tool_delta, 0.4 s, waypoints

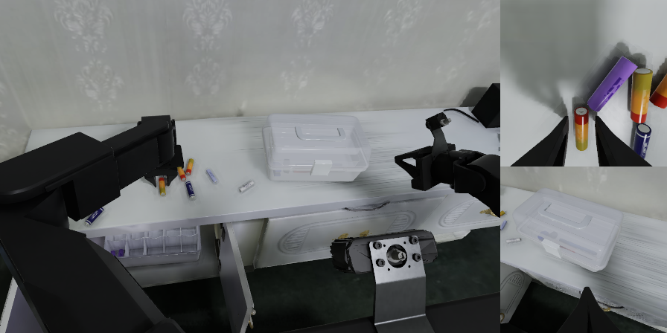R 382 504 515, -42 58 70, 85 -1 52, 0. L -135 678 548, -1 100 0, 97 1 24, 27. Base. Camera 1022, 9 73 67, 99 -12 0

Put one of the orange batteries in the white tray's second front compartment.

R500500500 L502501503499500500501 B500500501
